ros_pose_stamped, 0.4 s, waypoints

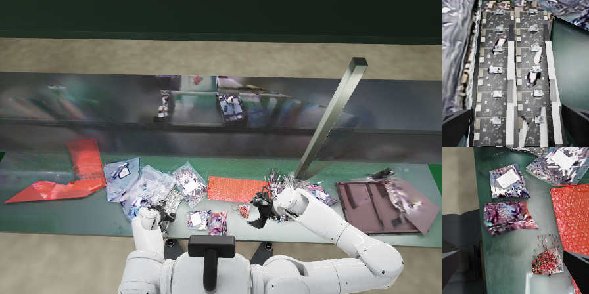R 304 -151 248, 10 58 -81, 99 -17 1, 89. L 367 281 21, 47 -17 -87, -34 -94 0, 85. Camera -86 -34 1387, 54 3 -84, 4 -100 -1
right_pose: {position: {x: 0.3040, y: -0.1505, z: 0.2482}, orientation: {x: -0.727, y: -0.614, z: -0.237, w: 0.196}}
right_gripper: {position: 0.0892}
left_pose: {position: {x: 0.3675, y: 0.2815, z: 0.0211}, orientation: {x: 0.951, y: -0.169, z: 0.254, w: 0.044}}
left_gripper: {position: 0.0849}

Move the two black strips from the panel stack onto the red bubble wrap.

right_pose: {position: {x: 0.3041, y: -0.1505, z: 0.2482}, orientation: {x: -0.727, y: -0.613, z: -0.237, w: 0.196}}
right_gripper: {position: 0.0898}
left_pose: {position: {x: 0.3718, y: 0.2808, z: 0.0157}, orientation: {x: 0.951, y: -0.166, z: 0.258, w: 0.046}}
left_gripper: {position: 0.0835}
